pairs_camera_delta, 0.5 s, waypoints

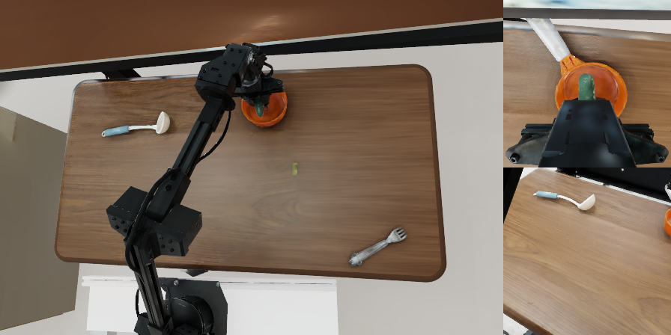R 13 -128 696, 19 20 96, 98 -7 -18, 17. Camera 711, -19 -20 -96

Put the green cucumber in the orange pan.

position x=+5 y=+2 z=+4 rotation rx=-0.2 ry=+0.5 rz=-1.0 grip=-17
